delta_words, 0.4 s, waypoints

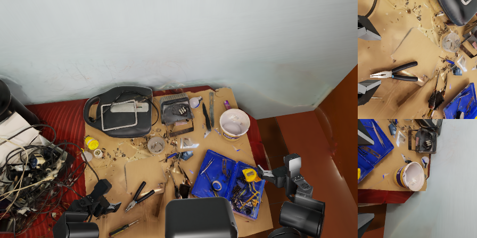R 360 1038 328, -25 58 77, 95 1 30, 107. L -282 1155 205, 39 84 38, 71 -1 -70, 71. Camera 1292, 0 89 45, 100 0 0

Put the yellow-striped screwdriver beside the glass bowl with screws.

L down 29 near 51 tipnear 4 cw 7 tipleft 4 close 7
